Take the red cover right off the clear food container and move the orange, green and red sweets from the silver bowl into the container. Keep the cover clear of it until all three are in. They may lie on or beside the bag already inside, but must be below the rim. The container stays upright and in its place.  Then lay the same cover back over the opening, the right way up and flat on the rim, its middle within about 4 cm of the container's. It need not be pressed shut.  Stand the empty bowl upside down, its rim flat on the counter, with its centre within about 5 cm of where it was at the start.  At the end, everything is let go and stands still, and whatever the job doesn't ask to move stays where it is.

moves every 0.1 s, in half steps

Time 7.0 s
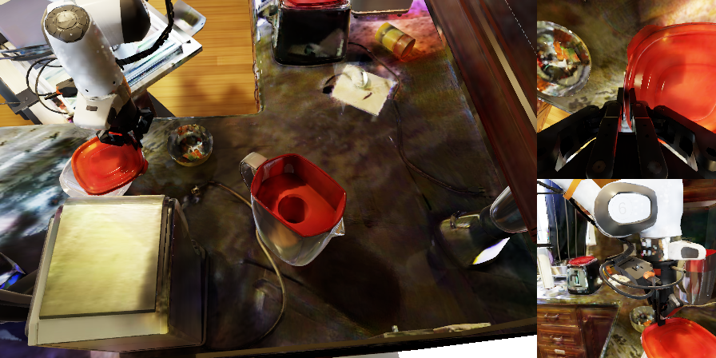C561 R424688373501600500420501440009e378568470

R498484505
R497488503
R499494503
hold
hold
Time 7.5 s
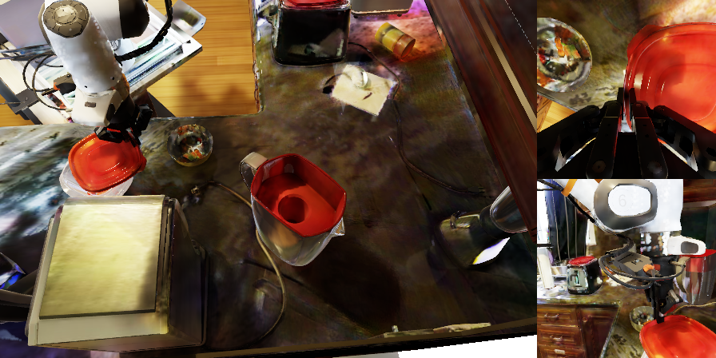C561 R423685373500600501420500440009e377567471

hold
hold
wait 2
R491500504500502500491
R482496508500506500491
R454488520500512500491
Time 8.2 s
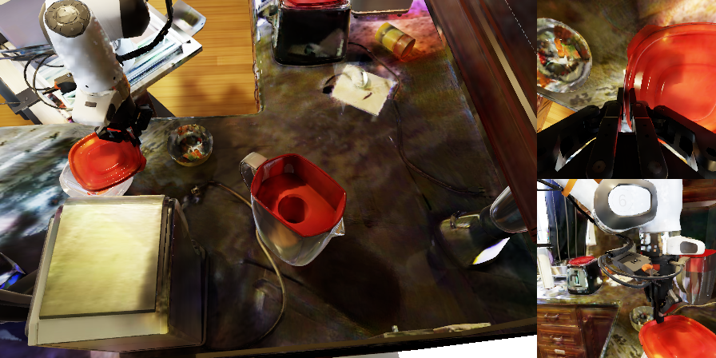C561 R423685373499600501419500441009e376567471

R430478530499516498491
R436478528499514498491
R426474536498516496491
R422472542499518498491
R422474542499518498491
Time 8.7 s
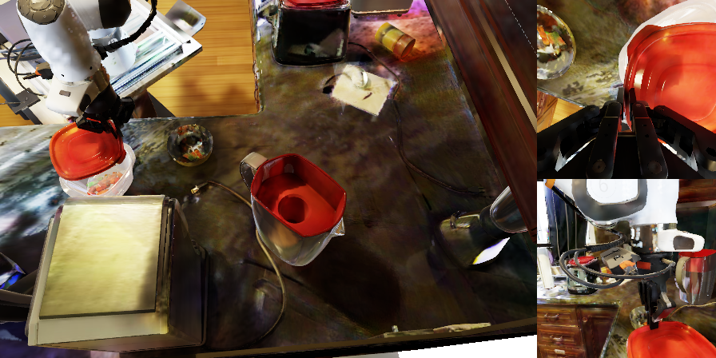C561 R412682377499600501414500450009e371566478

R415472545497520499491
R413470546497520497491
R419474544498520496491
R418474546498520496491
R414474548498520496491
